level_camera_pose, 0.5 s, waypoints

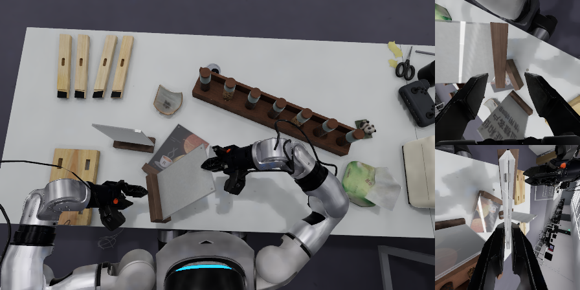R 4 602 73, -76 64 -10, -64 -75 13, 6. L -168 656 0, 56 83 -4, -75 49 -44, 55. Camera 849, 5 98 20, 100 -5 0
R501650268424564490436425513006 L458664250556583496425549456055

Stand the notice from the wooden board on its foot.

R508647261454589503425459552000 L461674260542590489433523429056
